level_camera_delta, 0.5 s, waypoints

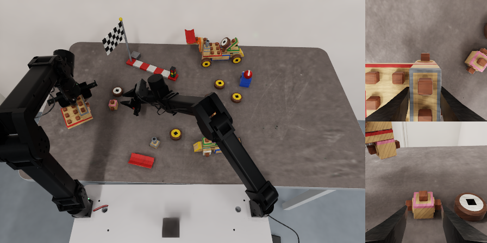R -245 773 579, -96 27 10, 11 1 99, 36. L -387 691 505, -13 96 23, 87 -1 50, 31. Camera 836, 1 86 52, 100 -1 0

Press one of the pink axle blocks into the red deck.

R487509502501496501499 L501499498499500500469
